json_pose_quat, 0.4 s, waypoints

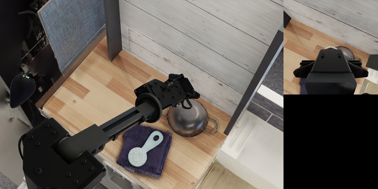R 379 -9 91, 41 18 -89, 44 -90 2, 13. Camera 32 -173 862, 35 26 -90, 59 -81 0
{"arm": {"position": [0.379, -0.009, 0.091], "rotation": [0.042, -0.948, -0.220, -0.227], "gripper": 0.013}}

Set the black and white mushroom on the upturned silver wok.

{"arm": {"position": [0.378, -0.049, 0.088], "rotation": [0.046, -0.948, -0.209, -0.234], "gripper": 0.000}}
